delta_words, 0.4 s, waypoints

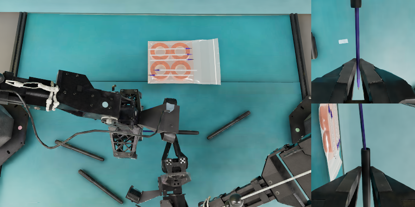R 38 697 134, -9 -1 100, -1 -100 -1, 9. L -50 697 149, 16 99 0, -6 1 -100, 1. Camera 801, 0 95 30, 100 0 0

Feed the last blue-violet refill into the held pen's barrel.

R right 0 close 9 L right 27 up 4 near 1 tipleft 2 close 1
